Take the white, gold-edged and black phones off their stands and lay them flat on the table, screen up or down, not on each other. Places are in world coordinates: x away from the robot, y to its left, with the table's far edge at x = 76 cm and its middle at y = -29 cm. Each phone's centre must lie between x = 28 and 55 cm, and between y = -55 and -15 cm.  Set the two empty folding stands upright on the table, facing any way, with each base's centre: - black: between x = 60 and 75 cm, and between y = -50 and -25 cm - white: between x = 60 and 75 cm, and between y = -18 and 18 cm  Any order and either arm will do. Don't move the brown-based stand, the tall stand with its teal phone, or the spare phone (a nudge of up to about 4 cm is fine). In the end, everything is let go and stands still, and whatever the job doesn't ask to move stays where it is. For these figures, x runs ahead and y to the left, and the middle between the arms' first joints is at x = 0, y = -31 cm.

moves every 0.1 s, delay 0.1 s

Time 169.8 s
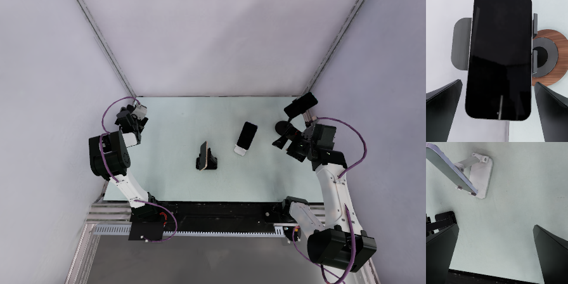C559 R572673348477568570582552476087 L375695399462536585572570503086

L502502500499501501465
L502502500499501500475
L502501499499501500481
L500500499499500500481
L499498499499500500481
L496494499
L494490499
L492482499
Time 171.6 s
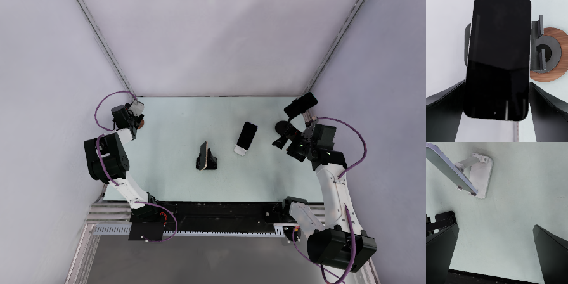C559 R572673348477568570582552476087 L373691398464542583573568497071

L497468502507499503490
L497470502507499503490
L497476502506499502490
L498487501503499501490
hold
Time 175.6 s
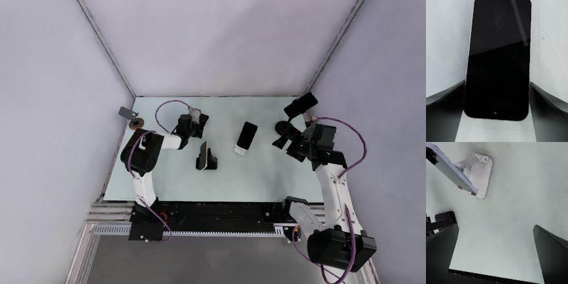C559 R572674348477568570582552476087 L471711398529549582594503465071

L504517488496502499490
L504518488496502499490
L503517488495502499490
L503515488495502499490
L503515488495502499516
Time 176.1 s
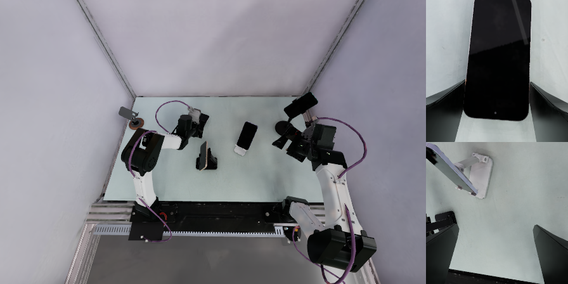C559 R572674348477568570582552476087 L471711398529548583594503466071

L504514488495502499516
L504514487495502499515
L503517485494502500500
L503519484493502500500
L502520484492502501500
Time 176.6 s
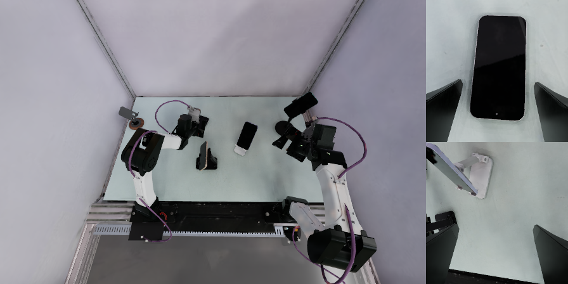C559 R572674348477568570582552476087 L472710399530545584594502466086

L501520484492502501500
L500517487493502501500
L500515489494501501500
L500511493496501501500
L500506496
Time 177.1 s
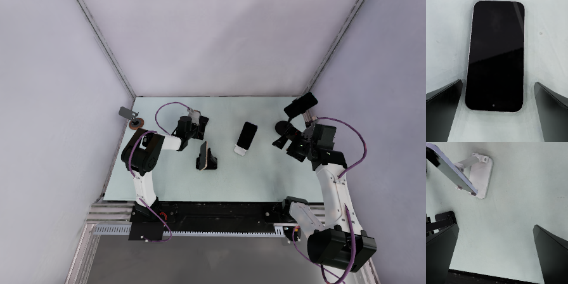C559 R572674348477568570582552476087 L472713396530549581594500465086

L500504498
L500503499
L500502500
hold
hold
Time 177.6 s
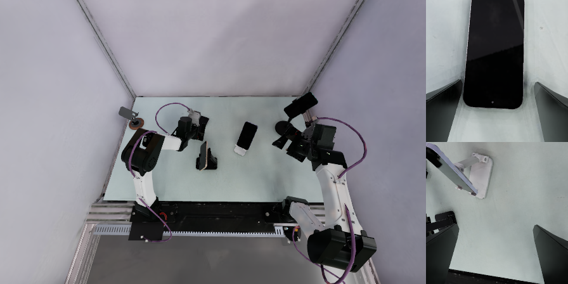C559 R572674348477568570582552476087 L471714396531551581593500465086

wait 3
L503477508504500499500
L506455515509500497500
L506445514509500497500
L507433515510500496500
L514423511511501496500
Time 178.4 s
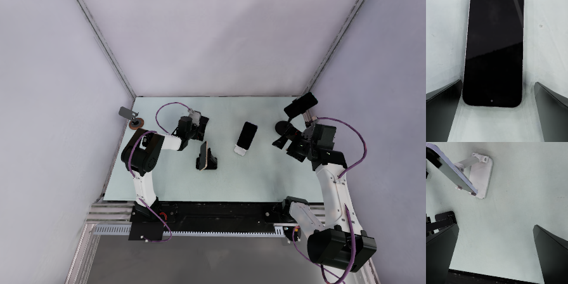C559 R572674348477568570582552476087 L472713396531552580593500464086

L520421506511501497500
L537431496512502498500
L549441489512502499500
L560448481514502498500
L565449478515501497500
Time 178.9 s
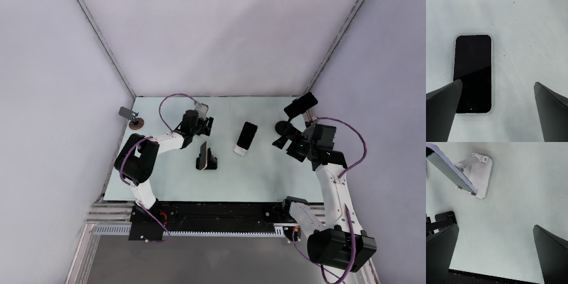C559 R572674348477568570582552476087 L486695393538544582590502457086

L564443475518500493500
L564434474520498490500
L564427471522497485500
L564422467522497482500
L559425467520496479500
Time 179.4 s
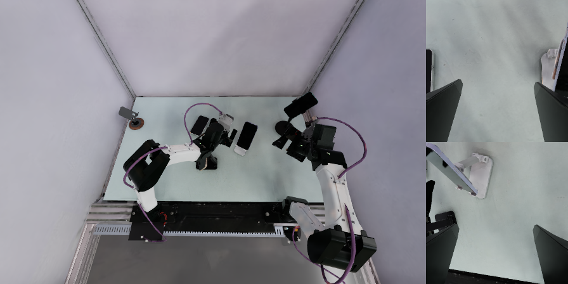C559 R572674348477568570582552476087 L515690376547535581585508447086

L553431469518496478500
L538449483514494481500
L527468494510493484500
L514485507507493489500
L504494514504493492500
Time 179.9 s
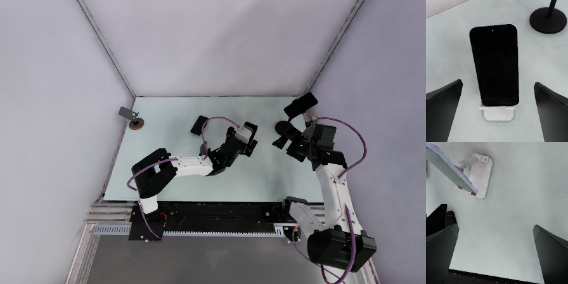C559 R572674348477568570582552476087 L535679361555516582583505444086

L500487515504493492500
L499479513504494492500
L499476512504495492500
L499477512504495492500
L499478511503495493500
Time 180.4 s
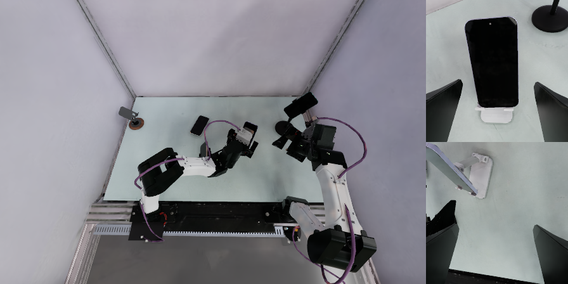C559 R572674348477568570582552476087 L536683362553515583584505446086

L499478511503495493500
L499481510503496494500
L498485508502497495500
L497492506501498497500
L498497503
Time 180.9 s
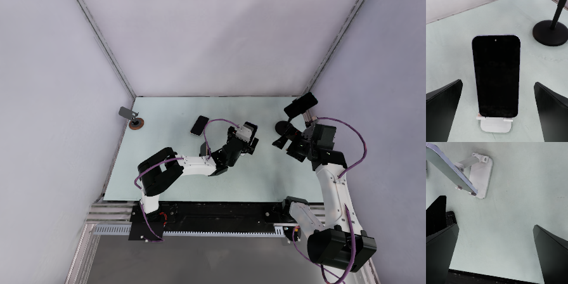C559 R572674348477568570582552476087 L536678365551510586586501449086

hold
L501498499
L501499499
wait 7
L504504506500500499500
L507508514499499498500
L509512519499499497500
L510520521498499497500
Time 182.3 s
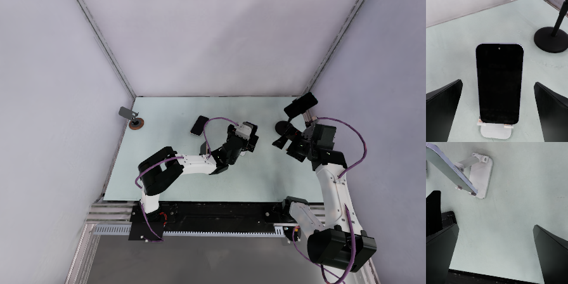C559 R572674348477568570582552476087 L537676367549508587587499451086

L508522516498500498500
L508518510
L507510505
L506505502
L504504501
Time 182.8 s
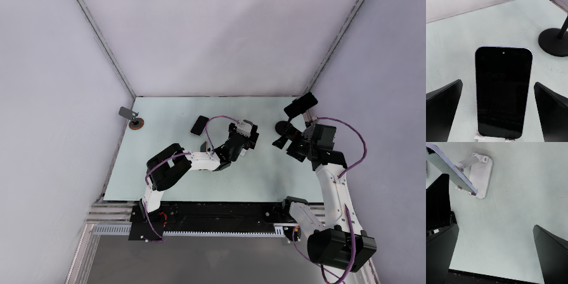C559 R572674348477568570582552476087 L539681372548508587588497452086

L503506501
L502508501
L502508501
L501506501
L500503500
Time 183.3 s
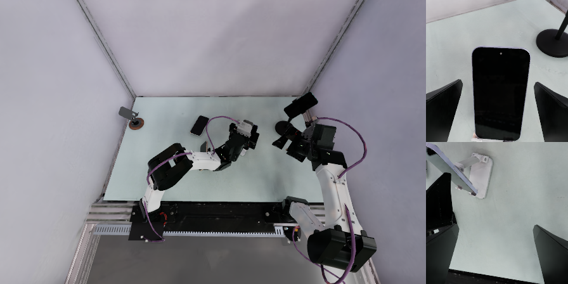C559 R572674348477568570582552476087 L540682373549508587587496451086

L502502504
L504504507
L506507510
L506509510
L505508508
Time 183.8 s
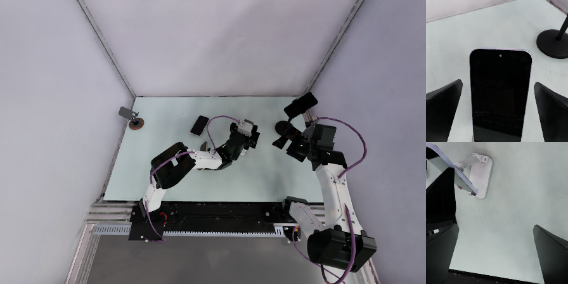C559 R572674348477568570582552476087 L541683375549508587587496451086

L504504505
L503501502
L503499499
L502499499500501499466
L502500499500501500466
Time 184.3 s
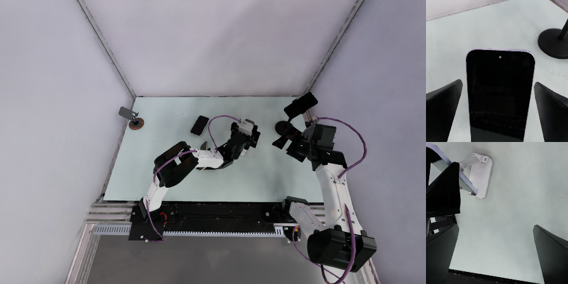C559 R572674348477568570582552476087 L542685377549508587587496451081

L502500499500500500475
L501500499500500500481
L501499500500500500481
L501497501500500500481
L502492502
L504487504
L503480504
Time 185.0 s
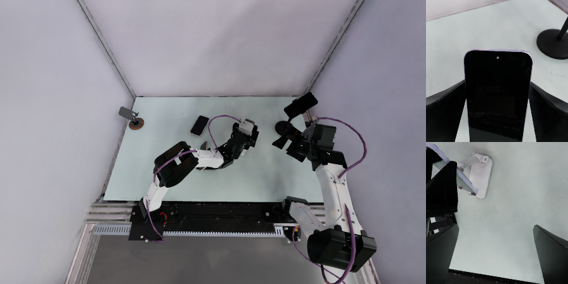C559 R572674348477568570582552476087 L542685377549508587587496451071

L503472504
L500466501
L497460498
L496457496
L495454495502500497490
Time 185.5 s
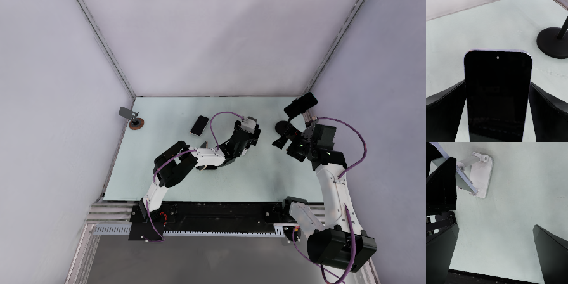C559 R572674348477568570582552476087 L544684377549512586587498451071

L496453496503500495490
L498454497504500494490
L498457498504500494490
L499460498504500494490
L498461498504499494490
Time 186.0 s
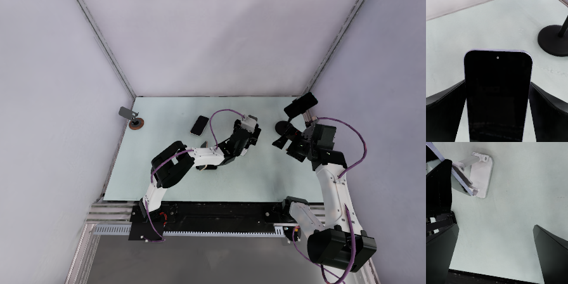C559 R572674348477568570582552476087 L543682377549514586587499450071

L499460498504499493490
L499461499504499493490
L500467499504500494490
L500482499502500496490
L500498499
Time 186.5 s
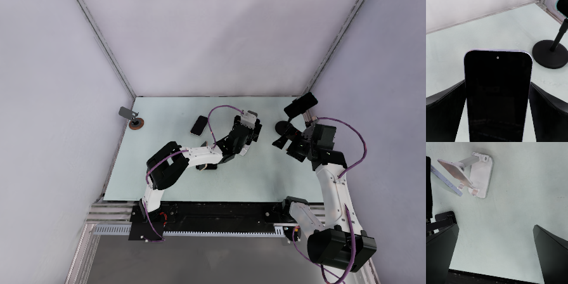C559 R572674348477568570582552476087 L543671377550508586587496450071

L501509499
L501511500
L501511500
L501510500
L501510500
L501510500
L500510500
L500510500
L500509500
L500508500
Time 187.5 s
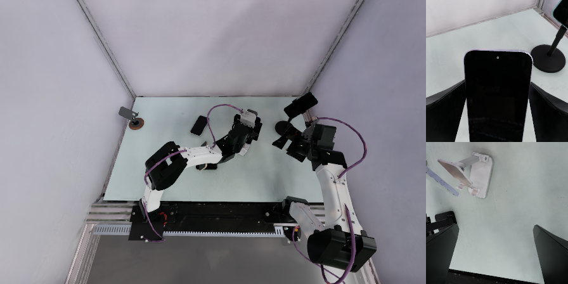C559 R572674348477568570582552476087 L543670377550507586587495450071

L499505500
L499503500
L499502500
L499502500
L499502499
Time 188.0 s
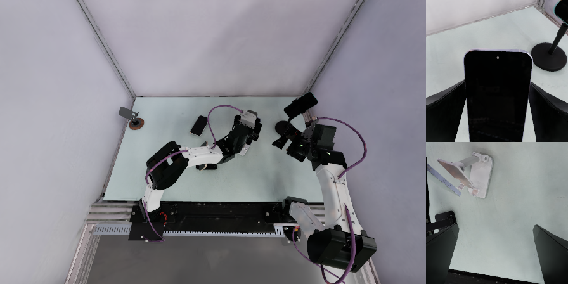C559 R572674348477568570582552476087 L543671377550508586587495450071

L499502499
hold
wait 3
L501486505
L502472510501500500490
L498470519498501505490
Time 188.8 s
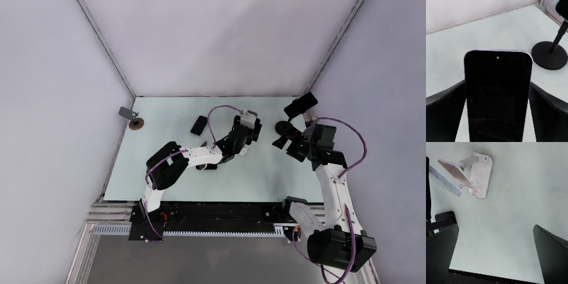C559 R572674348477568570582552476087 L543672377550509586587495450071

L493468528495502510490
L478485536488503518490
L465507539481504526490
L453538532472506533490
L446561523465508537490
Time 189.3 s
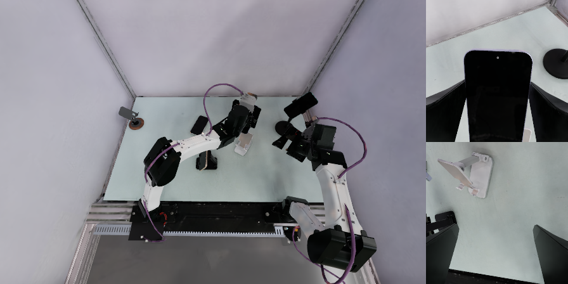C559 R572674348477568570582552476087 L537662389547520586588499452071

L439588506458510537490
L434603492453510536490
L437606479454509531490
L443599472457508526490
L459580472466507518490
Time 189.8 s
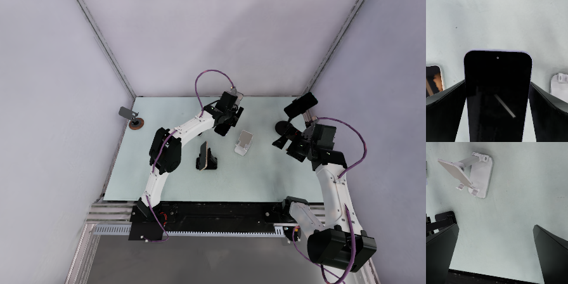C559 R572674348477568570582552476087 L515690397533569564585507448071

L473562475475507511490
L486540482485506505490
L493526488491505502490
L494520490494504502490
L495518493495503502490
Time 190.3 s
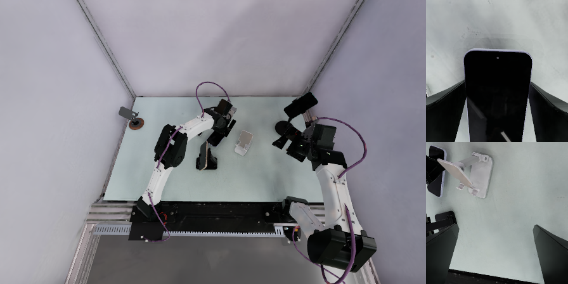C559 R572674348477568570582552476087 L507711391527585545583503444071

L494516494496503502490
L494514494496503502490
L493512493495503502490
L494509493495503502490
L494509493496503502490
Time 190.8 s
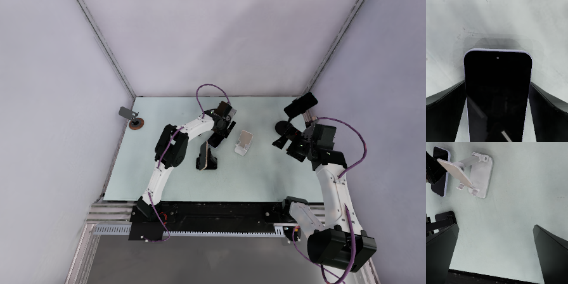C559 R572674348477568570582552476087 L507713391527585545583503444071

L493509493496503502490
L493508493495503503490
L493506493495503503490
L494504493495503502516
L494503494495502502516
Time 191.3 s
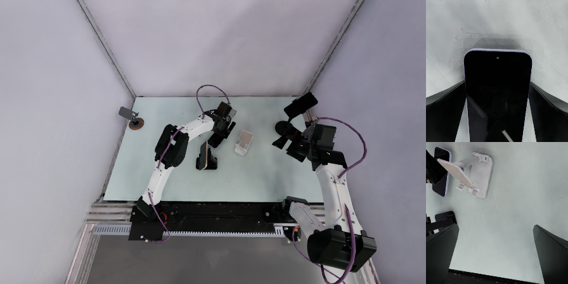C559 R572674348477568570582552476087 L507714391528585545582503443071

L493502494496502502515
L493502494496502502500
L493502494496501502500
L493502494496501502500
L495502495496501502500
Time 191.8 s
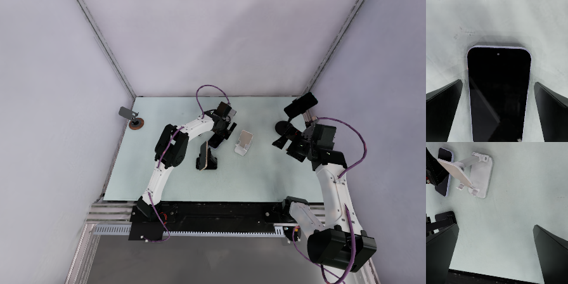C559 R572674348477568570582552476087 L507715390528586543581503442086

L497500496
L500499498
hold
hold
L501500502
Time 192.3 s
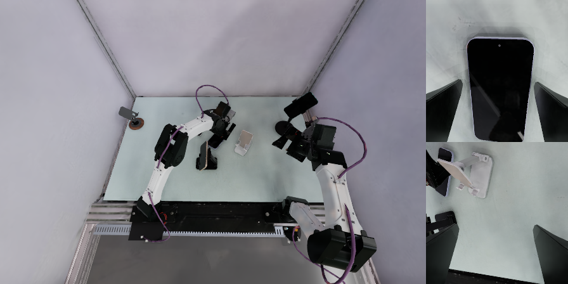C559 R572674348477568570582552476087 L505715389527588540581502441086

hold
hold
hold
L500502500
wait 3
L505481506504500498500
L509460511508500495500
L505456507506500496500
L500459499503500499500
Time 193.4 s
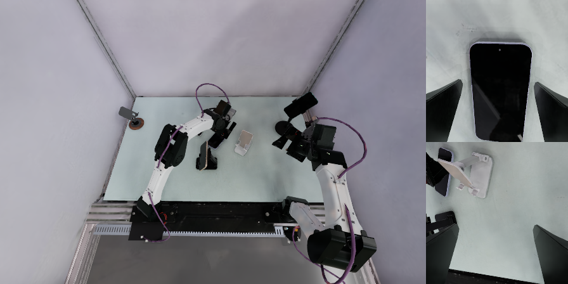C559 R572674348477568570582552476087 L507712391528586542581502441086

L499452486502499500500
L501441479504499500500
L512428465510497497500
L523418455517496495500
L538423441523494489500
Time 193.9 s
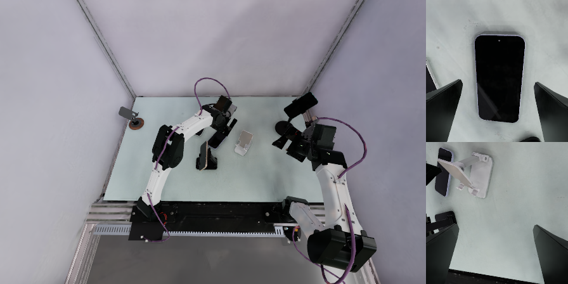C559 R572674348477568570582552476087 L507701387528585544581504442086

L548434436527492484500
L551464447527489480500
L552485463525486477500
L544493485521486477500
L536492500518486477500
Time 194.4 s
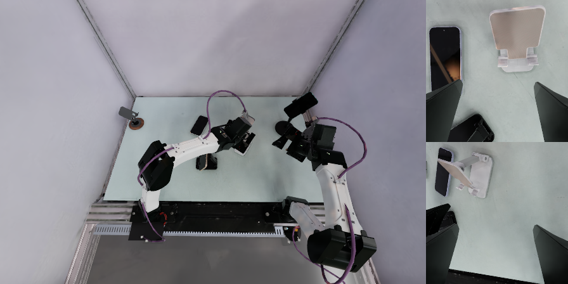C559 R572674348477568570582552476087 L527689361538568562581508442086

L523488513514488481500
L514493516510490486500
L506500511506492492500
L501505505503494496500
L498504502502495498500
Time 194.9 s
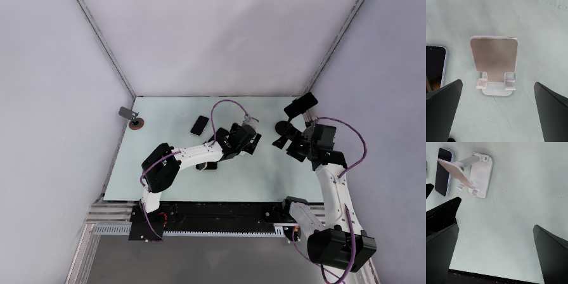C559 R572674348477568570582552476087 L536688363543553573586501449086

L497502501502496498500
L497502500502496498500
L497502500502496498500
L497502500501496499500
L498499500501497499500
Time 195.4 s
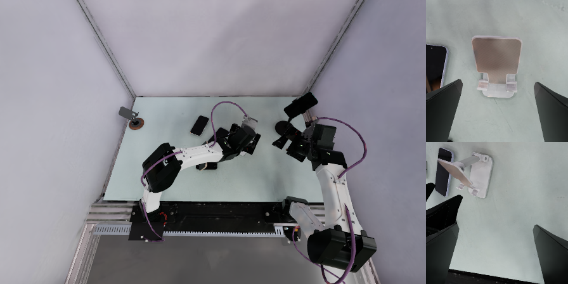C559 R572674348477568570582552476087 L535689364541552575587501451086

L499497501
L500498500
hold
hold
hold
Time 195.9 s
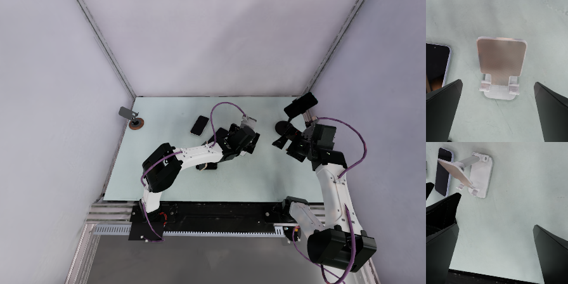C559 R572674348477568570582552476087 L534689365540551576588501453086

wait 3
L503504506
L507509512500502500500
L510512517
L515514518500504500500
L513507517500504499500
L510496515501503498500
L509489512502503497500
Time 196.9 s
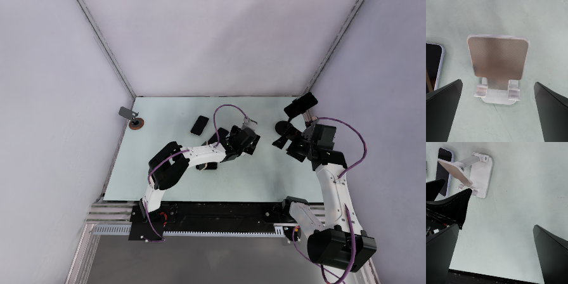C559 R572674348477568570582552476087 L536696366539554575588502453086

L509487510502503497500
L509489508502503497500
L508490508501502498500
L506492508501502498500
L503496505
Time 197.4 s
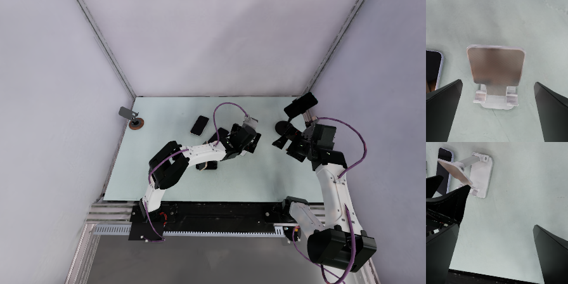C559 R572674348477568570582552476087 L538693368542552575587500451086

L502507507
L505513510
L508515513
L509513514
L507507511
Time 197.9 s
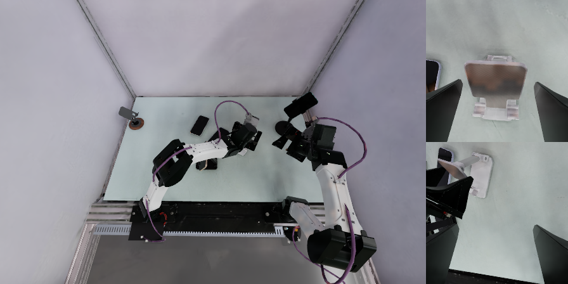C559 R572674348477568570582552476087 L540696372542552574587501450086

L506502508
L505499504
L505498501
L504498500501500499460
L503498499501500499460
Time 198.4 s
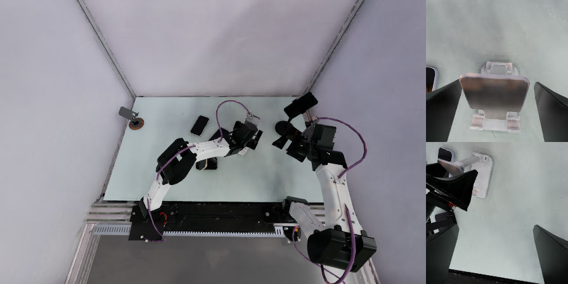C559 R572674348477568570582552476087 L541698375542552574587501450080

L502498499501500499469
L502498499500500499481
L502497499500500499481
L502495499500500499481
L502489499
L502483499
L502476499
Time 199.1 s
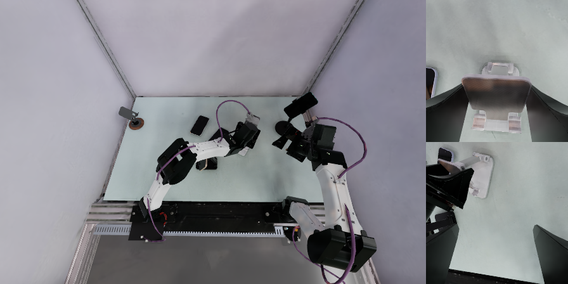C559 R572674348477568570582552476087 L541698375542552574586501450063

L502469500
L501468500
L500469499
L499473499
L499475499
